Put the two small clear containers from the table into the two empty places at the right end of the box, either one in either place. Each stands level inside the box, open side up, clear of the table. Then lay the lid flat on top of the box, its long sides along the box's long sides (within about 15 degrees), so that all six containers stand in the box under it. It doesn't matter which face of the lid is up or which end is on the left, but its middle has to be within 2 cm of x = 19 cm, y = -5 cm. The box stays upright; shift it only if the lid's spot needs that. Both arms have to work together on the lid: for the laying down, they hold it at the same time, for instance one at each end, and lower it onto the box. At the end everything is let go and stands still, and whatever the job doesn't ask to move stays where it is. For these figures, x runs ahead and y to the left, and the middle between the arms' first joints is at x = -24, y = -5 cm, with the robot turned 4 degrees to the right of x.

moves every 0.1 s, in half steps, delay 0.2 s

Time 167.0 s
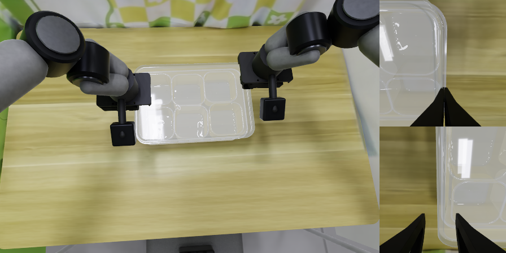C577 R540625304500600500400500492033e594546246 L471628290500600499400500493000e434532231

R498510498
R498510498
R500512498
R500512498
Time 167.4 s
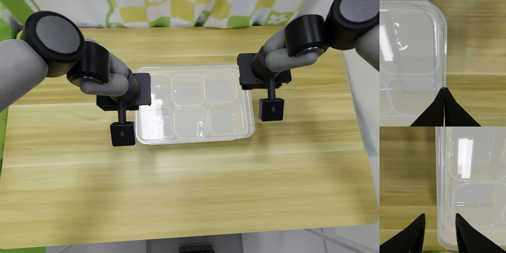C577 R540627304500600500400500492033e593547246 L471628290500600499400500493000e434532231

R500512498
R498510496
R498506498500500500468
R500504498500500500468
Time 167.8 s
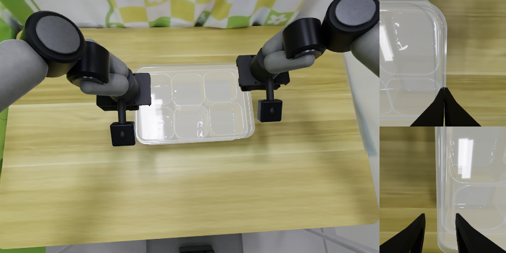C577 R540629304500600500400500492033e593548246 L471628290500600499400500493000e434532231

R498502498500500500482
R496502498 L504500498
R496502496 L504500498
R496502498
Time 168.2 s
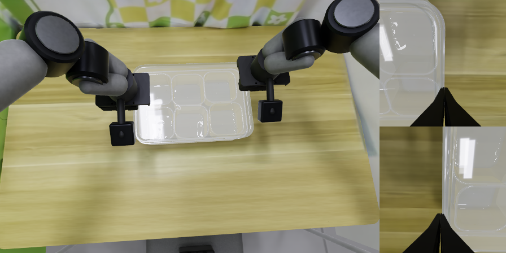C577 R541629304501600500400501492000e593549246 L470628290499600499400499492000e434532231

R496500498
R496500498
R496500498
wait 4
R498506502 L502512502
R498514504 L502522504
R498520506 L504530508
R496518508 L503530510
R496514508 L504524508
R496512504 L502516506
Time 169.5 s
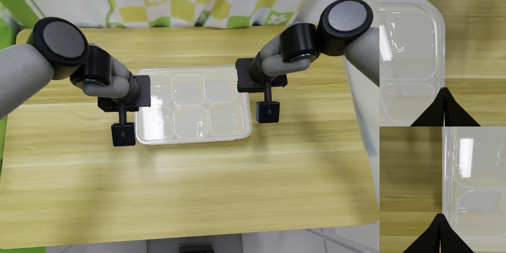C577 R541632304501600500400501493000e592551246 L470632291500600499400500492000e435534232

R496510502 L502514504
R498510502 L504512504
R498506502500500502516 L504508504502502500516
R498502502500500502516 L504504504502500500516
